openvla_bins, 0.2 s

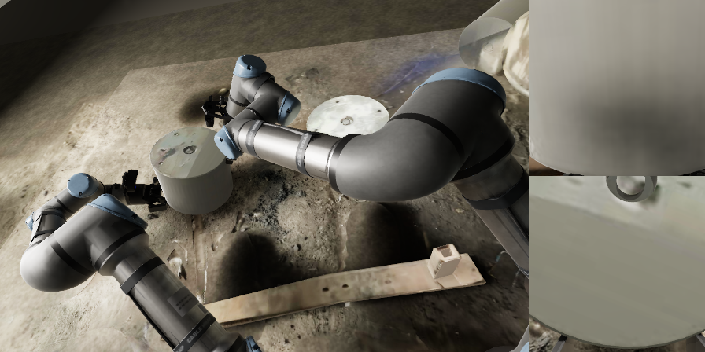R -114 -72 985, -26 64 72, -8 -76 64, 88. L -306 63 1110, 99 -1 14, 10 76 -64, 56. Camera 848, -24 -60 -76

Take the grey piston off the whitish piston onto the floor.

128 129 129 128 128 128 255 128 129 129 128 128 128 162
